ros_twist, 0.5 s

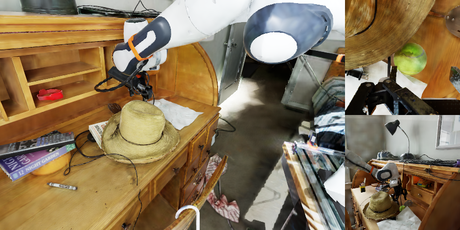R 753 -233 90, 13 -25 -96, 95 -25 19, 72. Camera 385 461 439, 24 -84 -48, -95 -31 6

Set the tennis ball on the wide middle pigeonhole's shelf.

twist: {linear: {x: 0.001, y: 0.000, z: 0.000}, angular: {x: 0.00, y: 0.00, z: 0.00}}
gripper: {position: 0.072}
